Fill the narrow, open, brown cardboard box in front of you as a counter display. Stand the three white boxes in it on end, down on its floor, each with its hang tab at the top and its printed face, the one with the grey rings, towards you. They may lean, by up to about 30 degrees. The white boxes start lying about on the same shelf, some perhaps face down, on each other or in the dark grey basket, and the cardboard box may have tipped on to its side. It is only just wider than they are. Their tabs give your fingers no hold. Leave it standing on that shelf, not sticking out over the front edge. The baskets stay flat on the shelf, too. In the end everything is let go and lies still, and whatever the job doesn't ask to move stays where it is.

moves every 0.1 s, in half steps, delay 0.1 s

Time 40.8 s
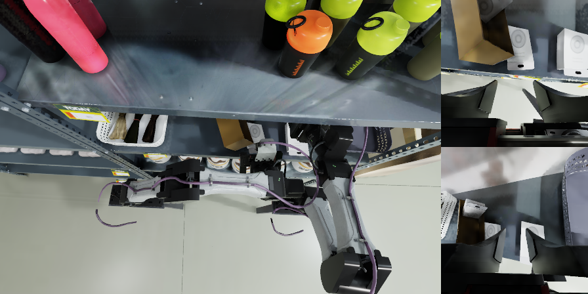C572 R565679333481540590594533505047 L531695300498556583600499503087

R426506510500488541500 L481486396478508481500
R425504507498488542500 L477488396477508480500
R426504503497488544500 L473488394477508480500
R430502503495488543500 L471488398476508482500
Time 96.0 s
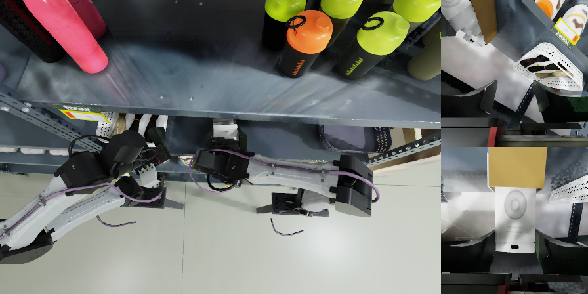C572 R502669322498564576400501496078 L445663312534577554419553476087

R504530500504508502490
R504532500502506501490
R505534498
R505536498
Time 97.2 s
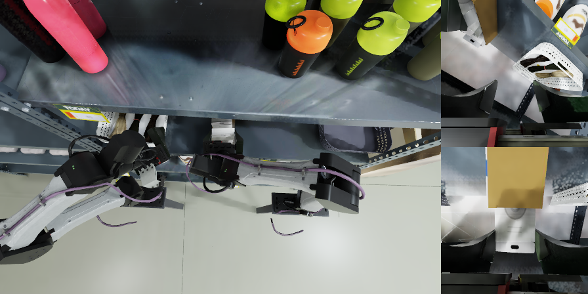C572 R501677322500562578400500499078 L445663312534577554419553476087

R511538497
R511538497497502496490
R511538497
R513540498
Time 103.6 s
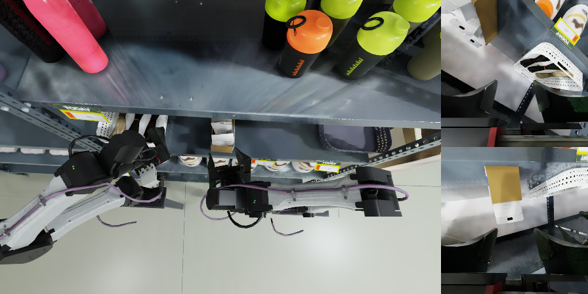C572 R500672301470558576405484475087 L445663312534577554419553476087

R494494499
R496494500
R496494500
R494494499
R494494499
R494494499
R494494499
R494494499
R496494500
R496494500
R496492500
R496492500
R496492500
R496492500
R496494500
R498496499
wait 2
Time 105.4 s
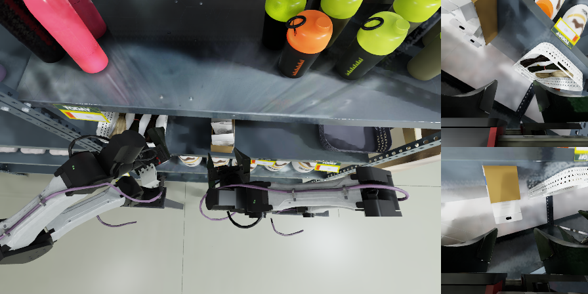C572 R500671301470558576405483475087 L445663312534577554419553476087

hold
hold
hold
hold
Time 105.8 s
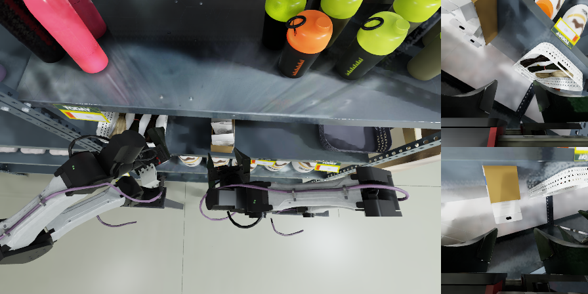C572 R500671301470558575405483475087 L445663312534577554419553476087

done
